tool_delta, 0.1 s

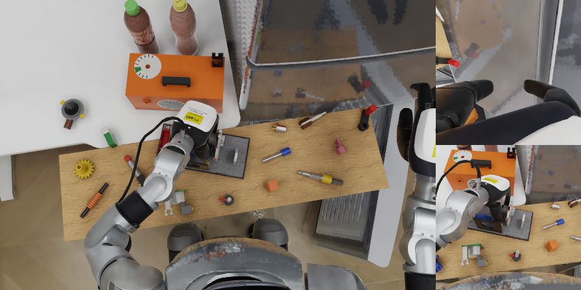R 373 611 219, 1 60 80, -3 -80 60, 41, tips -19 94 191, -20 149 198, -18 100 111, -38 101 107, -57 106 101. L -18 863 202, 31 94 -12, 25 4 97, 29, tips 10 99 190, 12 144 196, 12 102 112, 31 108 109, 49 113 101. Camera 891, 0 98 21, 100 0 0

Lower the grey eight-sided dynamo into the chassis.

R500500500500500500498t500500500i500501500m500500500l500500500 L500500501500500500507i500499500
